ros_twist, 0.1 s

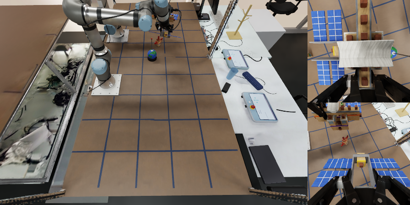R 526 -124 354, 16 40 -90, 94 -34 1, 63. L 458 196 314, 3 -2 -100, -29 -96 1, 32. Camera 434 -1131 991, -1 49 -87, 100 -1 -1

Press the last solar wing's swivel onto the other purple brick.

right_twist: {linear: {x: -0.025, y: 0.157, z: -0.078}, angular: {x: 0.59, y: -0.22, z: 0.00}}
right_gripper: {position: 0.023}
left_twist: {linear: {x: 0.000, y: 0.000, z: 0.000}, angular: {x: 0.00, y: 0.00, z: 0.00}}
left_gripper: {position: 0.000}
